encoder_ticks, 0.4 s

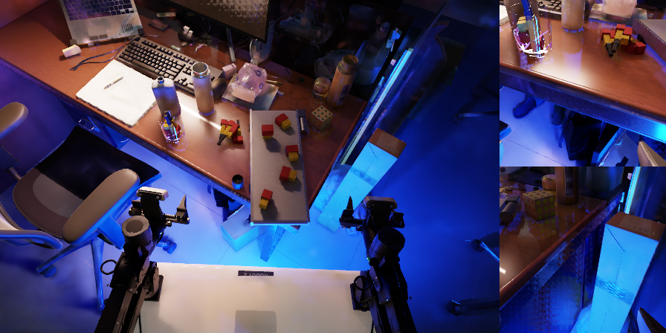R joints 5 3 2 -10 8 -2, 241 -307 99, 97 -5 -22, -4 -100 4, 88. L joints -7 2 4 -17 3 -3, 231 263 97, 94 -17 -29, -15 -99 7, 88. Camera -137 27 897, 52 1 -86, 4 -100 1
2109,2077,2071,1930,2144,2027,88,1970,2069,2093,1856,2078,2012,88

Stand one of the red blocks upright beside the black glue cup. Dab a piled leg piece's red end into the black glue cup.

2325,2124,2080,1941,2342,2020,73,1948,2292,2109,2035,2077,2022,66
